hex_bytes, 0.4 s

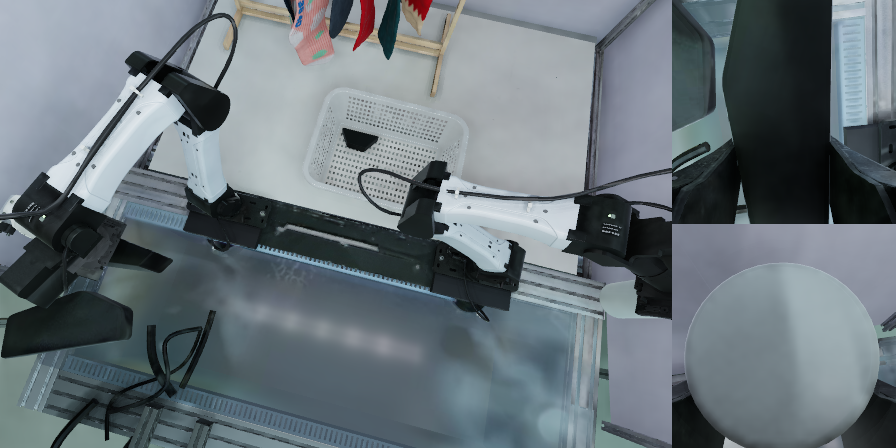R 560 585 42, 86 36 -35, -38 2 -92, 69. L -431 673 135, -59 78 20, 33 2 94, 56. Camera 874, 1 96 26, 100 -1 0

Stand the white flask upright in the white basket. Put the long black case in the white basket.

7AB3B673AC807F960EAC4959C2B8EC4727D5D12D3B
